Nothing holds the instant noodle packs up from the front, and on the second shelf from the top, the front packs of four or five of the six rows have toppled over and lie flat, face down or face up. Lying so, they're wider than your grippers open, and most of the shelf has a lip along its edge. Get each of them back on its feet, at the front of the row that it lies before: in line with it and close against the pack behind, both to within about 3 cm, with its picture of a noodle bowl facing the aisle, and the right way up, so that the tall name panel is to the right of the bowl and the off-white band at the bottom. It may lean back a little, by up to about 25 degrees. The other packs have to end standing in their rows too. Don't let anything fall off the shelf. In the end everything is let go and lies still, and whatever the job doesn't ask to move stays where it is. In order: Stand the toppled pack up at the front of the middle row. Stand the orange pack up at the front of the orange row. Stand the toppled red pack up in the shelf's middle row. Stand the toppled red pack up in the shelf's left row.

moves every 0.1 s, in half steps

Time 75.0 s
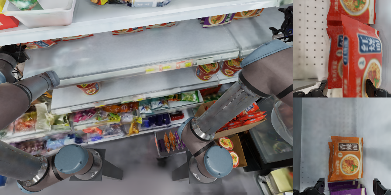C561 R661636447481524595504597476088 L335638416480520596504598480070

L489488556
L491494552
L492496548
L492500542
L494500538
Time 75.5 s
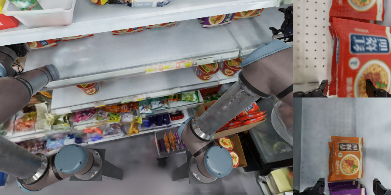C561 R661636447481524595504597476088 L334636423480521596504598480070

L495500530
L497502524
L497502516
L500502510
L500504506
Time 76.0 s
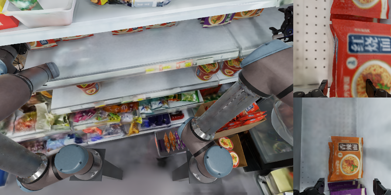C561 R661636447481524595504597476088 L333636427480520596504598480070

L500504504
L500504504
L500504502
L500506502
L500506502
L505504480
L510502458
L518502415
L524496377
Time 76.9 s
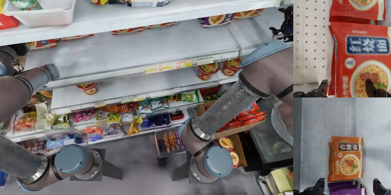C561 R661636447481524595504597476088 L334636423480521596504598480071

L532494345498500500508
L535496323496500500508
L537498318494500498515
L537500318494500498515
L532502345494500498510
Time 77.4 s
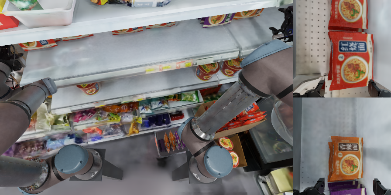C561 R661636447481524595504597476088 L339635398481523595504597478082

L528502371496500500509
L520502411
L513502445
L508502468
L503502484
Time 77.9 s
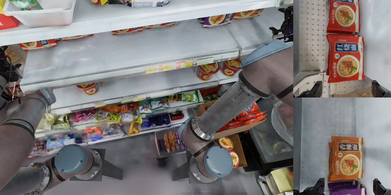C561 R661636447481524595504597476088 L342635385481524595504597477088

L502502492
L500502496
hold
hold
hold
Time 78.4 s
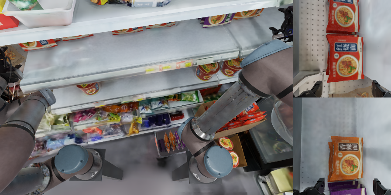C561 R661636447481524595504597476088 L342636384481524595504597476088

hold
hold
hold
hold
hold
